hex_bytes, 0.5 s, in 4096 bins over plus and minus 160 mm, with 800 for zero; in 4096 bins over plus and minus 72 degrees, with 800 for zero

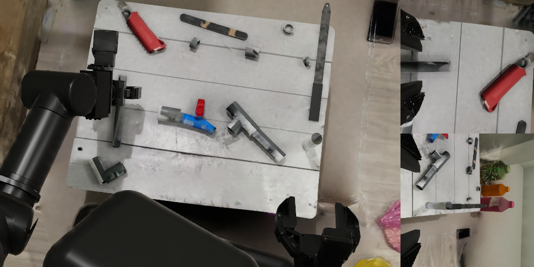R 230 1111 56, 10 59 80, 99 2 -14, 82. L -196 1264 313, 2 97 26, 100 0 -8, 45. Camera 1330, 0 99 16, 100 0 0

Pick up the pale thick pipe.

80080080080080080000080B8128257FD8007FE767
